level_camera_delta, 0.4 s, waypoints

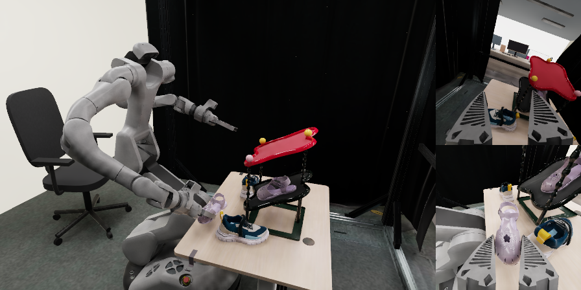R -51 704 1046, 45 65 61, 79 2 -61, 72. L 90 440 1465, 89 35 -30, -19 -31 -93, 119. Camera 786, 0 34 94, 100 0 0

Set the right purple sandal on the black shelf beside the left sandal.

R590456596511550482493
